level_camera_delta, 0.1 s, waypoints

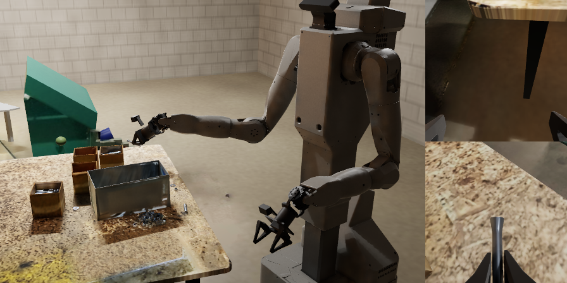R -383 787 2151, -70 61 37, 46 0 89, 11. L 176 878 1374, -63 61 -49, -51 16 85, 89. Base. Camera 880, 0 34 94, 100 0 0

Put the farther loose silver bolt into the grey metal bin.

R500480490498500499489 L500500500500500500499 B500500500
